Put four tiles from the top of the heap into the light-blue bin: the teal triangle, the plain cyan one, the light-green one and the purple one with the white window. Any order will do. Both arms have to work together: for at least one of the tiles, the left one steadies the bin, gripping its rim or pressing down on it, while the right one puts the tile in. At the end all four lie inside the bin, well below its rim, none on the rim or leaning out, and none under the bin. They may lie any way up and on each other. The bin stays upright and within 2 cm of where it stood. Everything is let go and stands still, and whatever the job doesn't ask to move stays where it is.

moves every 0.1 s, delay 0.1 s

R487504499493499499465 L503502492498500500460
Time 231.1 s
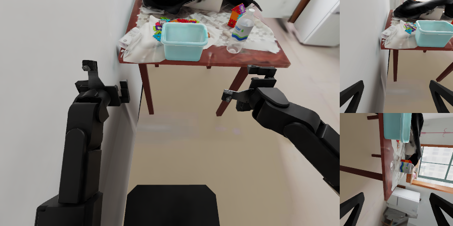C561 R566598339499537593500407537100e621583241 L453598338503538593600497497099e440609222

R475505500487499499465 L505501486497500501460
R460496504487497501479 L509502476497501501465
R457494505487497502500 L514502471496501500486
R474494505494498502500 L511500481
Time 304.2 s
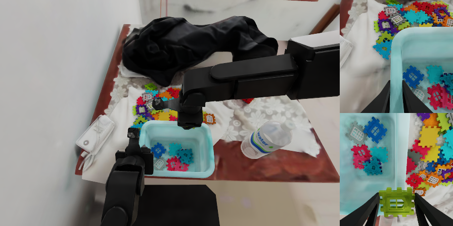C560 R511611306499600499504501600052e586535309 L474621291503571570600500495016e438598189

R501498462500499500500
R502501461
R502518467e492510501
R502530479e489512501
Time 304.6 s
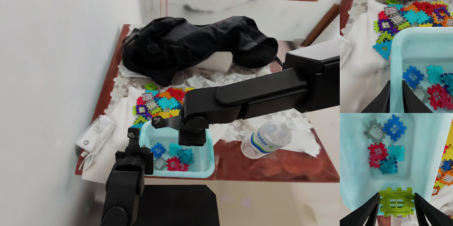C560 R512612293499600500504500600052e585538308 L474621291503571570600500495016e438598189

R504534491500500498500
R500536495
R501537497
R501533501
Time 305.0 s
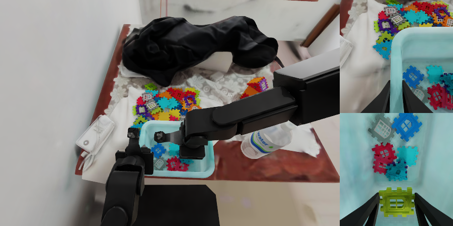C560 R512624289498600499504501600052e583544307 L474621291503571570600500495016e438598189

R501527502
R500522501e498519493
R501519501e500519492
R499516500
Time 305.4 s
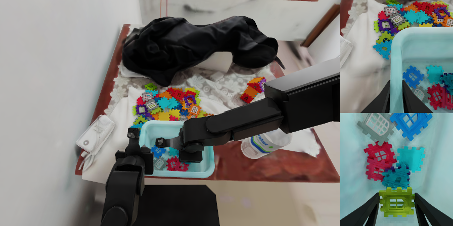C560 R513634288499600499503501600052e581550306 L474621291503571570600500495016e438598189

R500509505
R500507506
R499507503
R499509501e501510495
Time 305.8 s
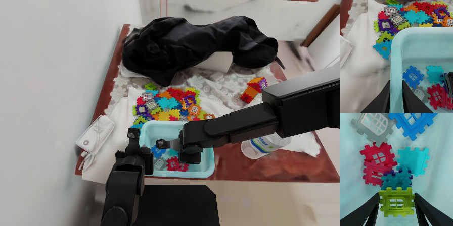C560 R513638289499600499504501600052e581554304 L474621291503571570600500495016e438598189

R499509501e501511494
R498509500
R500506504
R500503505
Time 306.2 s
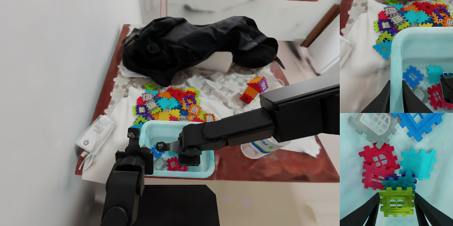C560 R513641288500600498504502600052e582557302 L474621291503571570600500495016e438598189

R499501503
R499501502
R499501502
R499501502
R499501502
R499500502
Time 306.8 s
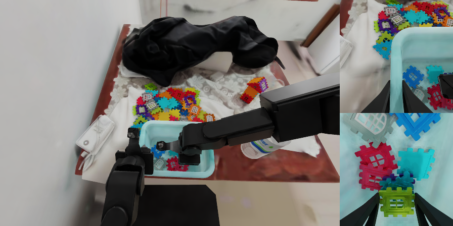C560 R513641288500600499504501600052e582557302 L474621291503571570600500495016e438598189

hold
hold
R498499501
R498499501
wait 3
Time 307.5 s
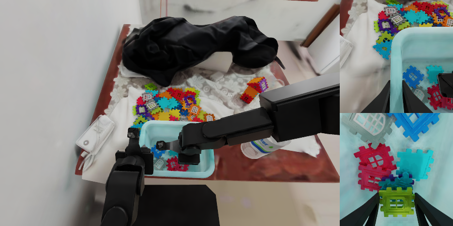C560 R513641289500600499504501600052e581557302 L474621291503571570600500495016e438598189

hold
R500500500500500500514 L500500500500500500530
R500500500500500500513 L500500500500500500530
R500500500500500500509 L499501500500500500520
hold
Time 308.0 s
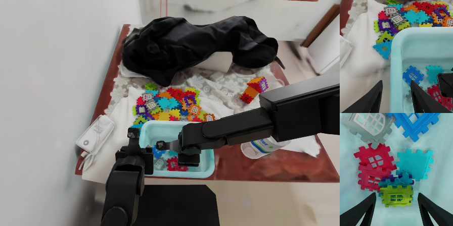C560 R513641289500600499504501600064e581557302 L474621291503571570600500495043e438598189

hold
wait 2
R500490500
R500480500
R499468499 L500496496
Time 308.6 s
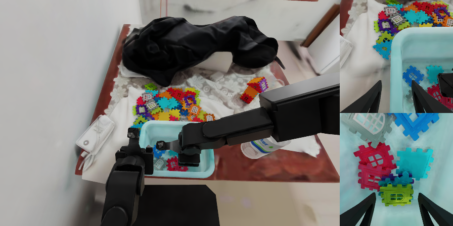C560 R513640288501600499504501600064e581556302 L474621291503571570600500495045e438598189

R499459502 L500491492
R501470503 L500492493
R503471501 L501489489
R505470499 L501487488
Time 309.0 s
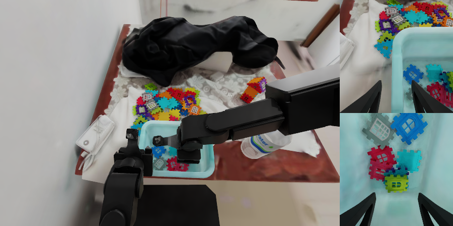C560 R511629288500600499503501600064e583551304 L473619289503571570600500496045e438597187

R502466502 L501486487
R501478503e499476509 L501491492
R503472500e499471510 L501485487
R506460500 L500478479
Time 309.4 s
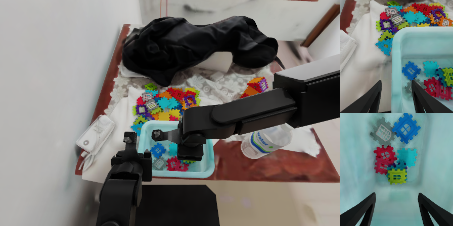C560 R512619289499600498505502600064e584545306 L473616286503571570600500496045e438595184

R501469498 L501482483
R499486498 L501491493
R503498498 L501497499
R504499499 L501497500
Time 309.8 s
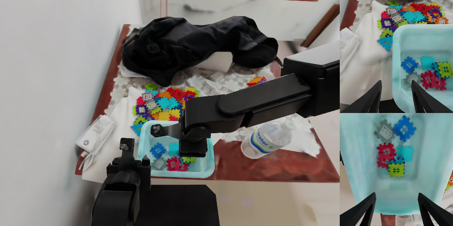C560 R511610289499600499503501600064e584539308 L474611280503572570600500496045e438592179

R504499499 L500497500
R504499499 L500497500
R504499499 L500497500
R504499499 L500497501
R503499499 L500497500
R502499500
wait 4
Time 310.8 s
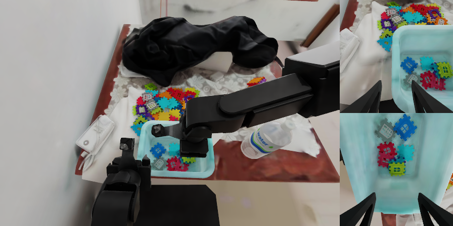C560 R512610289499600499503501600064e585539308 L474611280503571570600500495045e438592179

hold
hold
hold
hold
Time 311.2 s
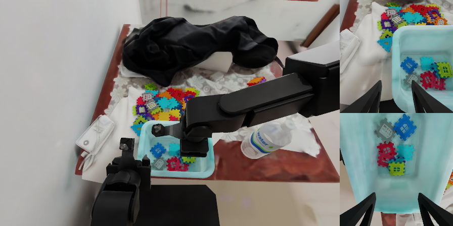C560 R512610289499600499504501600064e585538308 L474611280503571570600500495045e438592179

hold
hold
hold
hold
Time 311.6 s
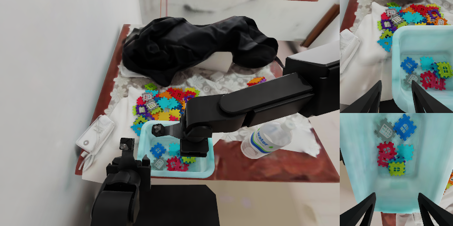C560 R512610289499600499504501600064e585538308 L474611280503571570600500495045e438592179

hold
hold
hold
hold
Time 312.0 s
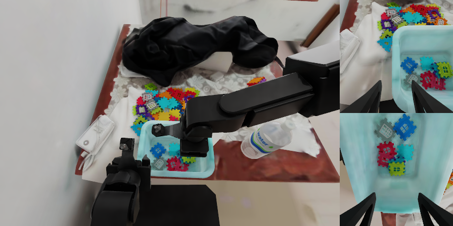C560 R512610289499600499504501600064e585538308 L474611280503571570600500495045e438592179

done
